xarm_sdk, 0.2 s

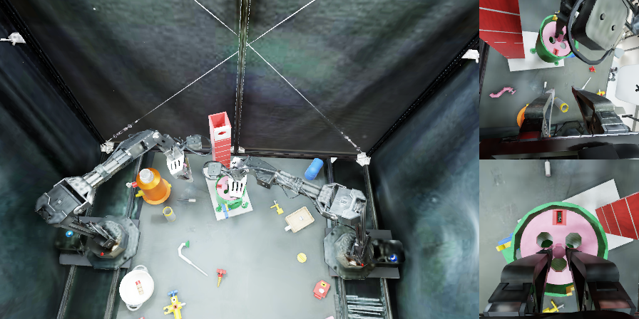R 207 13 152, 2 27 -96, 100 -6 0, 14. L 209 163 229, -26 -50 -83, -88 -24 42, 34. Camera -207 7 1226, 44 -2 -90, 4 -100 4
right.set_servo_cartesian([206.5, 12.9, 151.8, -179.9, -15.4, 86.3])
right.set_gripper_position(196)
left.set_servo_cartesian([209.0, 163.1, 228.9, 153.4, -21.9, -64.0])
left.set_gripper_position(465)

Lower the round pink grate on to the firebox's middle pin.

right.set_servo_cartesian([205.6, 10.1, 136.1, -179.5, -14.8, 86.0])
right.set_gripper_position(0)
left.set_servo_cartesian([209.0, 163.0, 229.0, 153.4, -21.8, -64.0])
left.set_gripper_position(466)
